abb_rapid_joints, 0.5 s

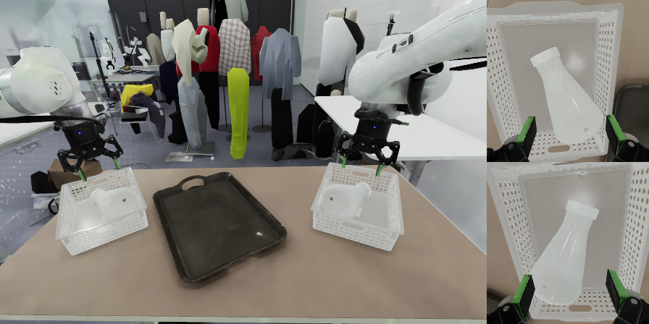R joints 2 7 4 -113 4 122 31, 589 -343 132, 3 6 -100, -44 -89 -7, 82. L joints -3 5 5 -114 -6 121 -26, 583 411 137, 4 -9 -100, 54 -84 9, 82. Camera -7 -37 487, 88 4 -47, 3 -100 -4
T_ROB_R: MoveAbsJ [1.6,7.4,4.1,-112.6,4.0,121.6,31.1], vmax, fine, tool0;
T_ROB_R: g_MoveTo 82.0;
T_ROB_L: MoveAbsJ [-2.9,5.1,4.9,-113.9,-6.2,121.4,-26.3], vmax, fine, tool0;
T_ROB_L: g_MoveTo 81.9;

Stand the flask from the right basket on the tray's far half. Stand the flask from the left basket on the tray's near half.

T_ROB_R: MoveAbsJ [-0.1,16.7,2.1,-100.3,7.7,112.1,39.8], vmax, fine, tool0;
T_ROB_L: MoveAbsJ [-0.4,14.2,7.2,-102.5,-9.9,112.1,-34.1], vmax, fine, tool0;
